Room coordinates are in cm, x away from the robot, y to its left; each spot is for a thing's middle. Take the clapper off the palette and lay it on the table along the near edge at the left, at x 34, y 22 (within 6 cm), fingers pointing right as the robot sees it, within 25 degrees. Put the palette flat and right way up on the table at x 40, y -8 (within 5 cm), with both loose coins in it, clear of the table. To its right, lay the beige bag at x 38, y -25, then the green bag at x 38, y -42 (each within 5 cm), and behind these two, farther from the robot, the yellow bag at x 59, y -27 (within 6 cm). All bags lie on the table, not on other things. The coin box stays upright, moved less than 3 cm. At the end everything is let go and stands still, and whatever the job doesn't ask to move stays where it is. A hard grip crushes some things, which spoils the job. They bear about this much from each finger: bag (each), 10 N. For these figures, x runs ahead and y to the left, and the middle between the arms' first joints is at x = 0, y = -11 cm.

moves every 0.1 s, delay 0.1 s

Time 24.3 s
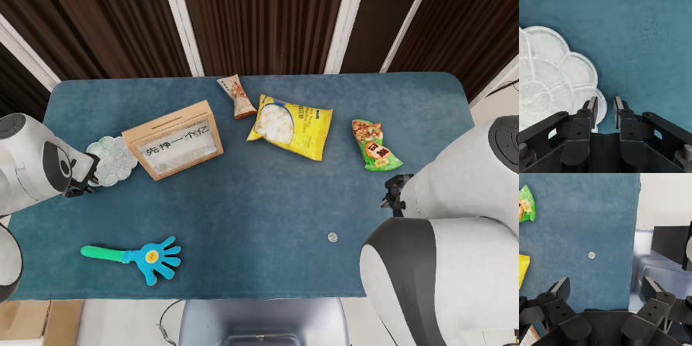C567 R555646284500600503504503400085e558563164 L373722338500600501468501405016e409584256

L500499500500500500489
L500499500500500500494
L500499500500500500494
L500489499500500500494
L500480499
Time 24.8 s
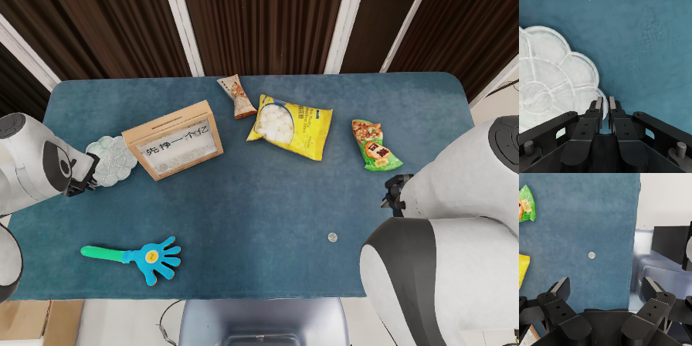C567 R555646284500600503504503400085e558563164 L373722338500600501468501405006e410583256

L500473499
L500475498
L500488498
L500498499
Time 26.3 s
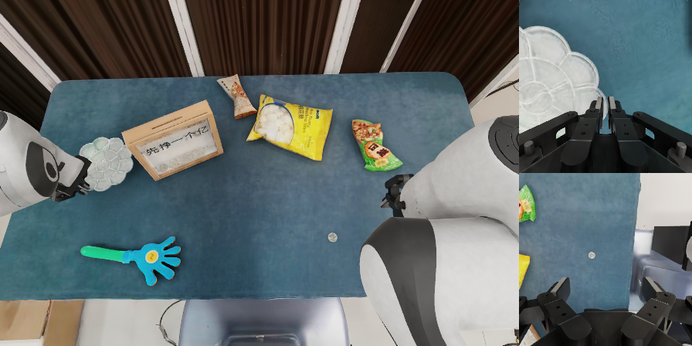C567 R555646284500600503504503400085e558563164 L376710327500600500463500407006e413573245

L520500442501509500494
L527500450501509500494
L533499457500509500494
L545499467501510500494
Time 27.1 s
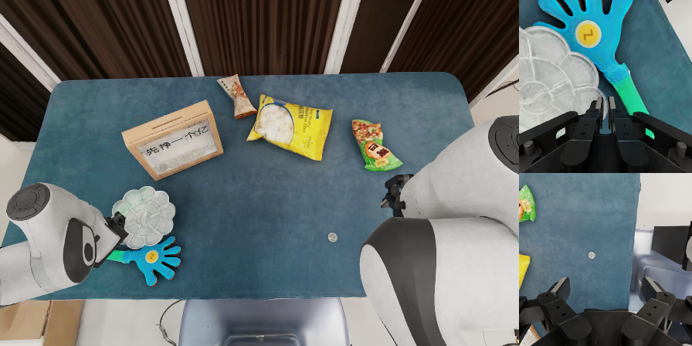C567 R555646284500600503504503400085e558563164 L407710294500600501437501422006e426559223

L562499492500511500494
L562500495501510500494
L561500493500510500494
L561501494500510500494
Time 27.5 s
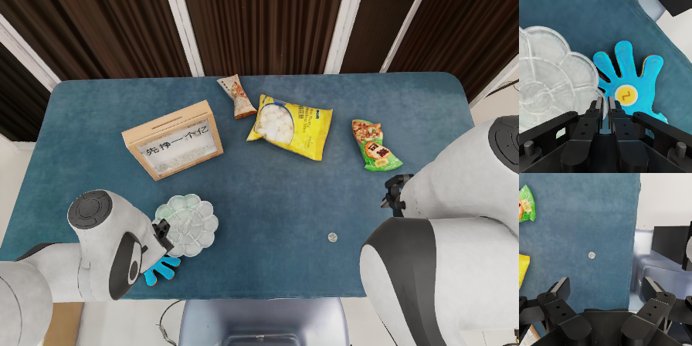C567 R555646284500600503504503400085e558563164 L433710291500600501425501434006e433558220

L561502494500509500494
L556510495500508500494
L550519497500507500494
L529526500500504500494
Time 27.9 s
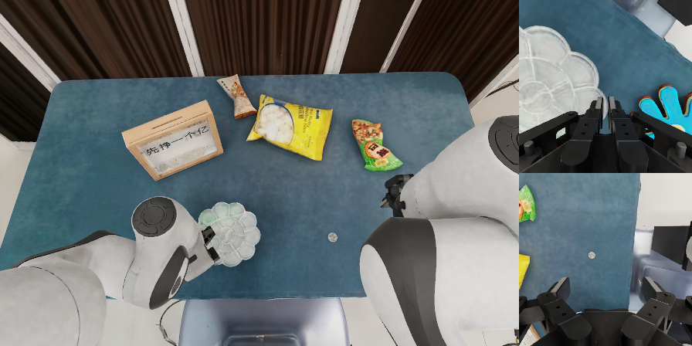C567 R555646284500600503504503400085e558563164 L458712288500600501416501445006e438559223

L513527501500502500494
L499520501
L500514501
L501505500500500500516
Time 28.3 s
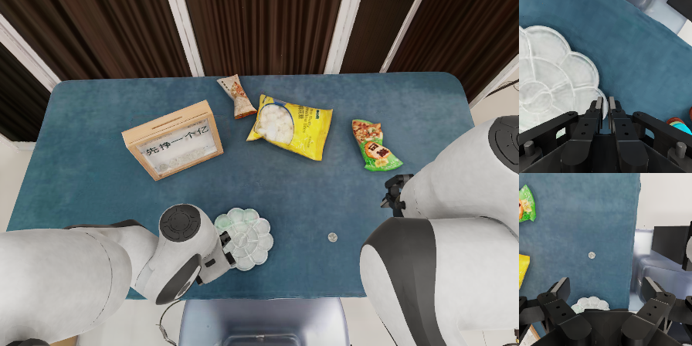C567 R555646284500600503504503400085e558563164 L464722288500600501415501448006e438564235

L500503500500500500516
L500503500500500500515
L500501500500500500506
hold
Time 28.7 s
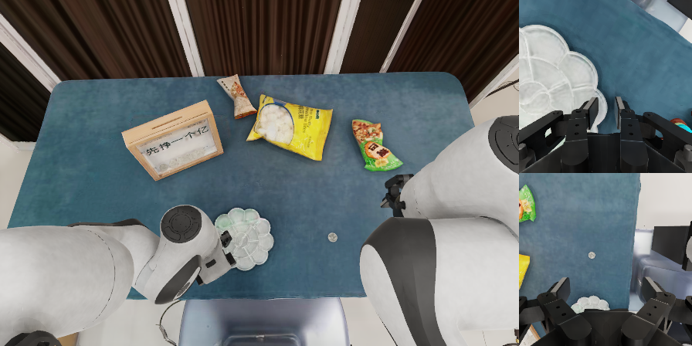C567 R555646284500600503504503400085e558563164 L464723288500600501415500448022e439565236

hold
hold
hold
R498511502500498500460 L500487499
R497522505500497500460 L500473499
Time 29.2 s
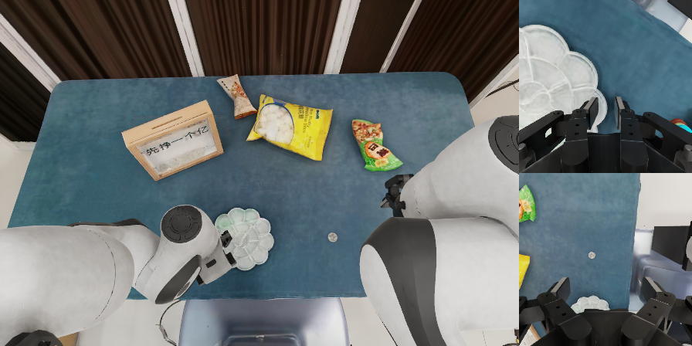C567 R555646284500600503505503400083e558563165 L464722288500600501415501448022e439564234

R494541509500493500460 L482459498
R492551512500490500468 L466457496
R491557513499488500477 L449462495
R492557513499487500486 L444467496
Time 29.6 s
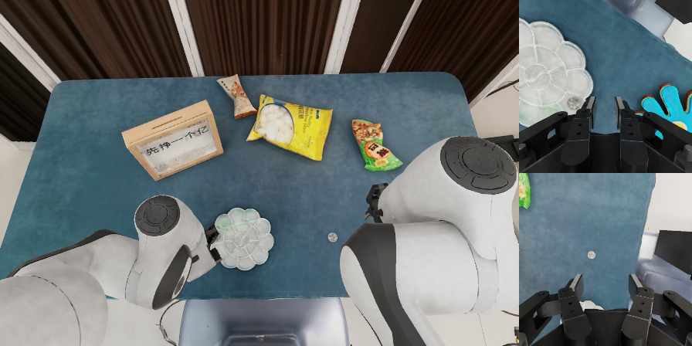C567 R552663287500600502517502401049e559560174 L455707288500600501415500447022e438557216

R492557514500487500495 L440471497
R492557514500486500500 L438472497
R492558513500486500500 L440473497
R492557514500487500500 L441473496
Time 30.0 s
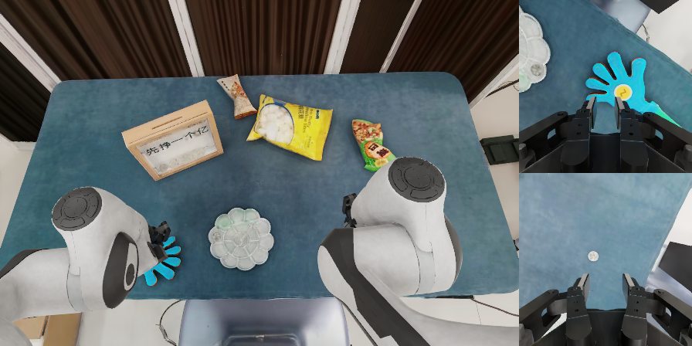C567 R549687292500600500536500407040e558556197 L430695287500600501415501447022e437555199

R492555514500489500500 L453479497
R492553513499490500500 L466484498
R494540512500492500500 L486493500
R495530509500495501500 L495497500
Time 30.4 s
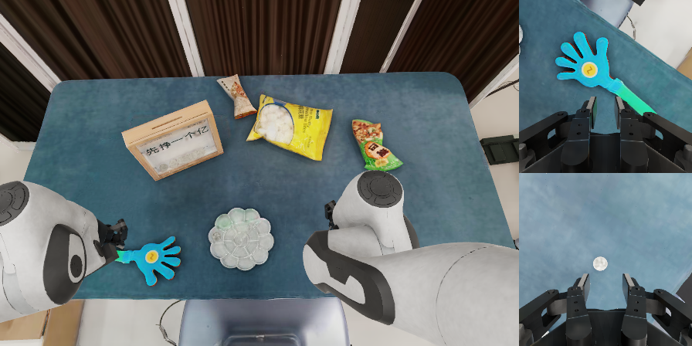C567 R546710297500600499551499414040e555559223 L413687286500600501415501447022e436555193

R497511504
R499503501
R501498501
hold
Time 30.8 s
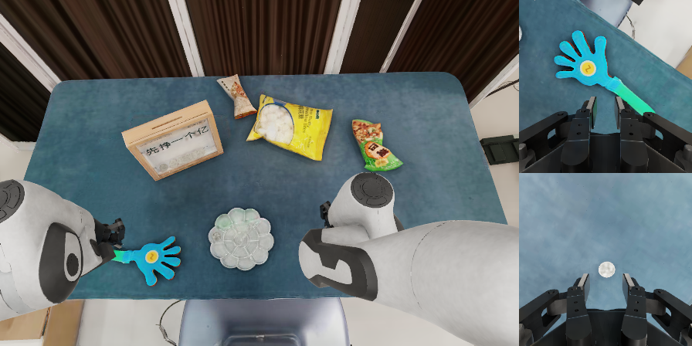C567 R545715299500600500554500416040e553562232 L413686286500600501415501448022e436555193

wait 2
R501510500
R502519500
R501522501
R500516503
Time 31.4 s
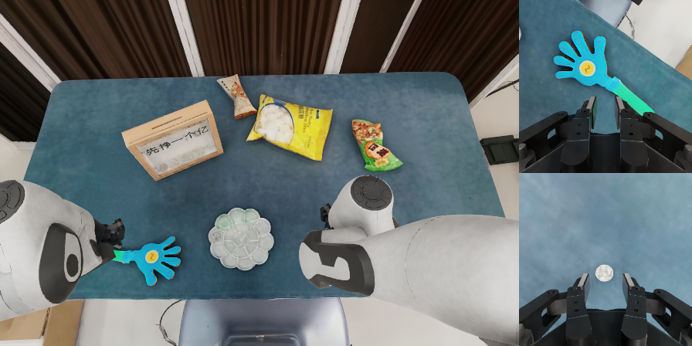C567 R545720298500600499554499416040e553564235 L412686286500600501415500448022e436555192

R499508503
R500507501
R500505500
R500502501
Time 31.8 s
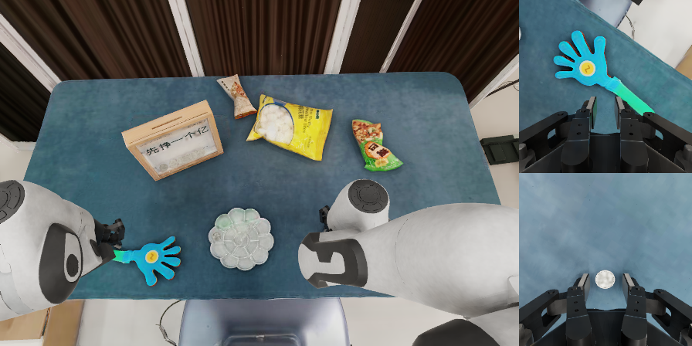C567 R545723298500600499554500416040e552566240 L412686286500600501415500448022e436555192

R500500500
R500500500
hold
hold
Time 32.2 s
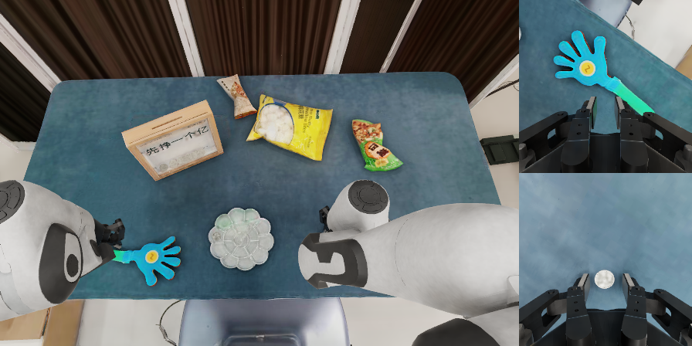C567 R545723298500600499554500416040e552566240 L412686286500600501415500448022e436555192

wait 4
R500500500500500500460
R500500500500500500460
R500500500500500500464
R500501499499500500473
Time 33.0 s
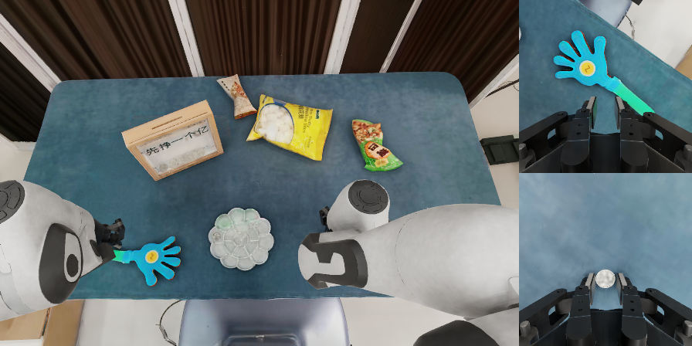C567 R545723298499600500554500416025e552566240 L412686286500600501415500448022e436555192

R500501499499500500478
R500501499499500500478
R500492499500500500478
R500482500
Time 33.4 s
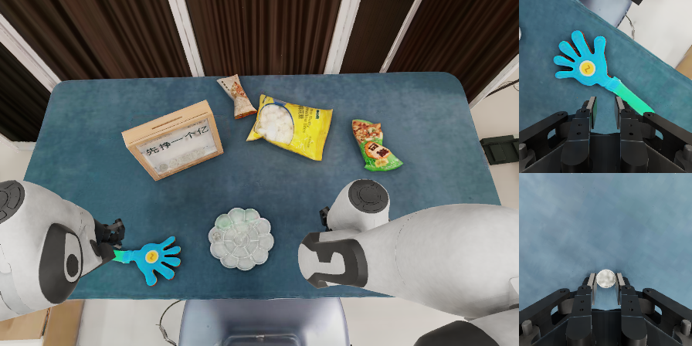C567 R545723298499600499554500416022e553565238 L412686286500600501415500448022e436555192

R500474501
R500473501
R501486500
R501496500
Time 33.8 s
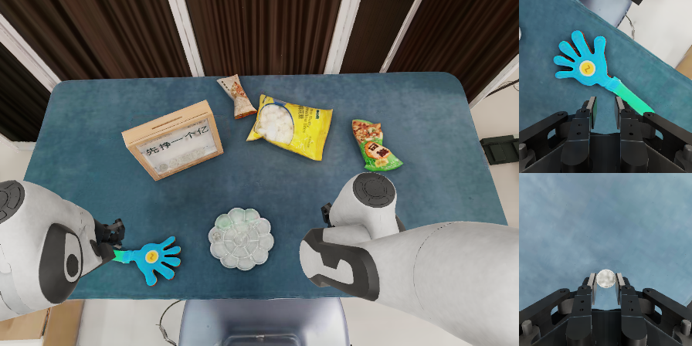C567 R545714298499600499554500416022e554562231 L412686286500600501415500448022e436555192

hold
R500500502
R500499503
R500499502
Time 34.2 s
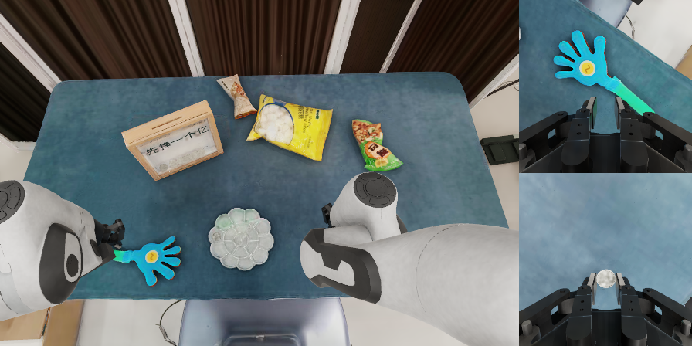C567 R545714298499600499554499416022e554561230 L412686286500600501415500448022e436555192

hold
hold
hold
R488498502
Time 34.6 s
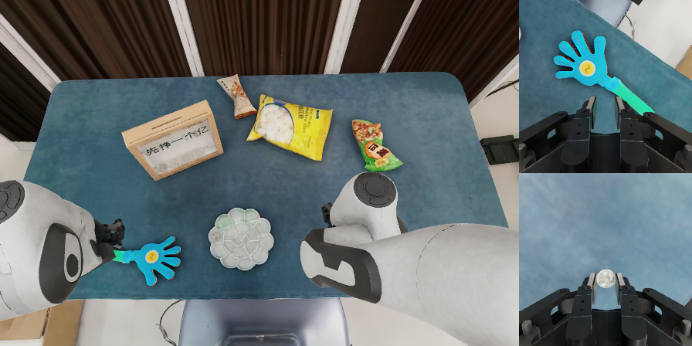C567 R545714298499600499554500416022e554561230 L412686286500600501415500448022e436555192

R477497504
R458496506
R449496507
R442497508
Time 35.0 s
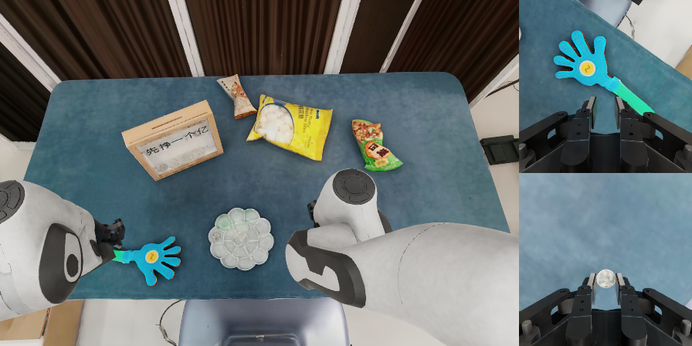C567 R533712300499600500554500416022e551562230 L412686286500600501415500448022e436555192

R441496508
R442499509
R443502509
R456513507
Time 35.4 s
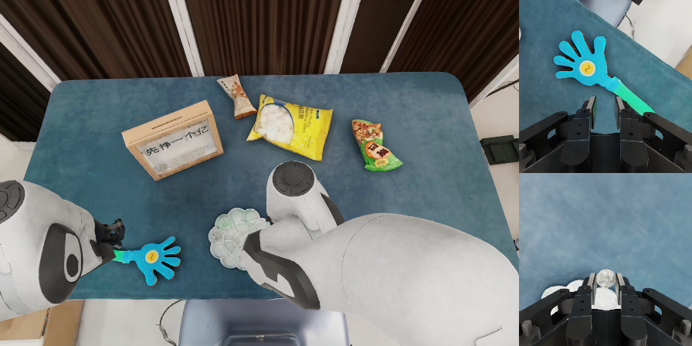C567 R509711303499600500554500416022e544564234 L412686286500600501415500448022e436555192

R468520505
R487521503
R496516502
R501506501
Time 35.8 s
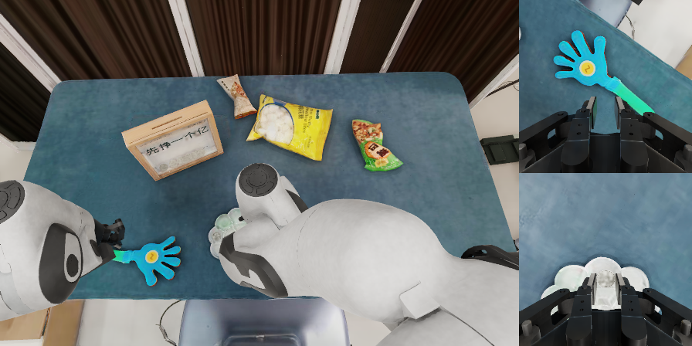C567 R497718305500600499554500416022e538569241 L412686286500600501415500448022e436555192

hold
hold
hold
hold
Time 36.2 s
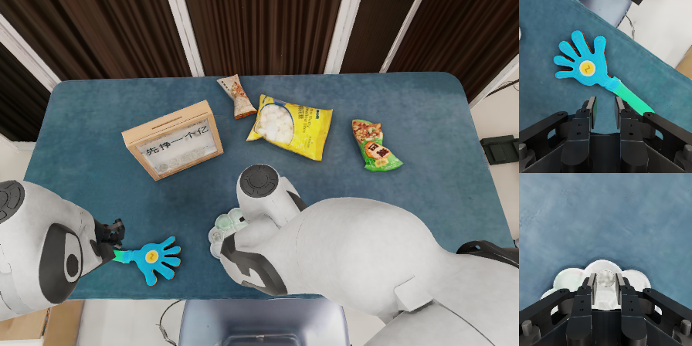C567 R498719305500600499554500416022e537570242 L412686286500600501415500448022e436555192

hold
R500500500500500499514
R500500500500500499514
R500487501501499499540
R501475503502498500540
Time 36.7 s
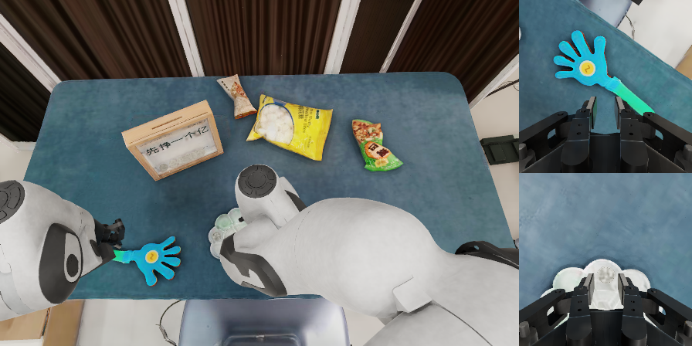C567 R497719305500600500554500416034e537569241 L412686286500600501415500448022e436555192

R504464515503495499540
R506465526504493498539
R509477546506491497530
R510487556507490497521
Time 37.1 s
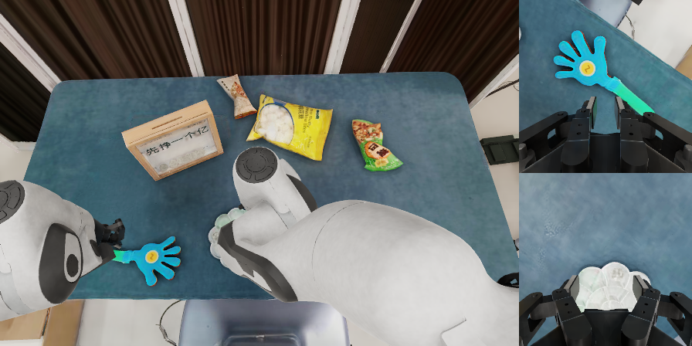C567 R499705314501600506561504421068e540566236 L412686286500600501415500448022e436555192

R510498562508489496513
R510502564508488495500
R509503565509488495500
R510502565509487495500
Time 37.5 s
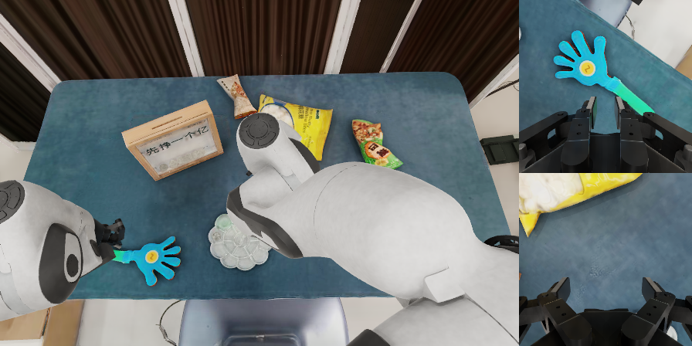C567 R503703339505598518573508433085e540571245 L412686286500600501415500448022e436555192

R510502565509487494500
R510502564509488493500
R509502565508488492500
R510502565508488492500
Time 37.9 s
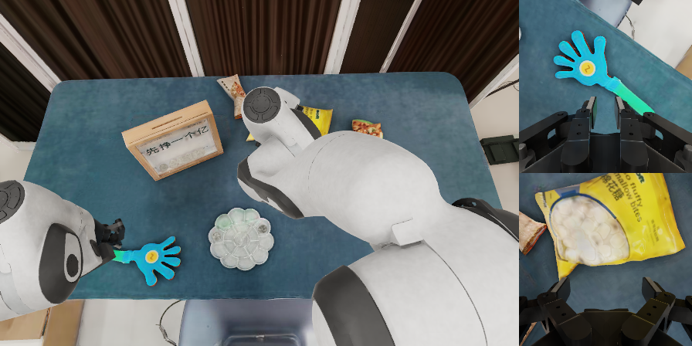C567 R508703366509594532585509449085e538582256 L412686286500600501415500448022e436555192

R510504566508489493500
R510506566508489493500
R509512563507490493500
R508515561506492493500
